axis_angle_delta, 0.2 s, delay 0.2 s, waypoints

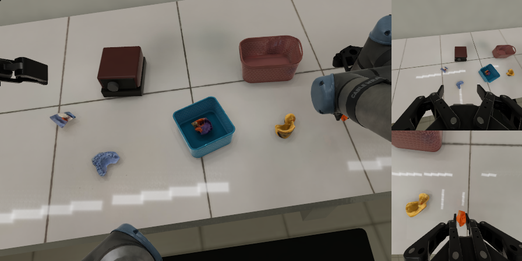R 501 -358 77, 0 0 -100, 15 -99 0, 26. L 377 351 421, 47 -2 -88, -1 -100 2, 88. Camera -1 3 866, 51 6 -86, 1 -100 -6

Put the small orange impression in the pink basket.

right position: 3.8 2.1 0.9; rotation: -0.81 -0.44 0.39 0.3; gripper: 0.0
